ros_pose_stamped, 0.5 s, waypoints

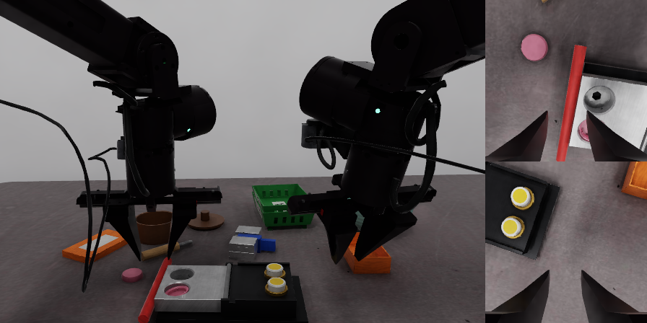R 212 -147 93, 31 9 -95, 23 -97 -2, 28. L 287 83 67, 11 2 -99, 6 -100 -1, 34. Camera -224 4 307, 97 -7 -23, -7 -100 0
right_pose: {position: {x: 0.2117, y: -0.1472, z: 0.0931}, orientation: {x: -0.980, y: -0.114, z: -0.160, w: 0.027}}
right_gripper: {position: 0.0282}
left_pose: {position: {x: 0.2870, y: 0.0829, z: 0.0674}, orientation: {x: -0.998, y: -0.030, z: -0.055, w: 0.009}}
left_gripper: {position: 0.0343}

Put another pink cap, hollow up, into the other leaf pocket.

right_pose: {position: {x: 0.2118, y: -0.1472, z: 0.0932}, orientation: {x: -0.980, y: -0.115, z: -0.160, w: 0.026}}
right_gripper: {position: 0.0293}
left_pose: {position: {x: 0.3347, y: 0.1226, z: 0.0532}, orientation: {x: -0.988, y: -0.083, z: -0.131, w: 0.015}}
left_gripper: {position: 0.0356}
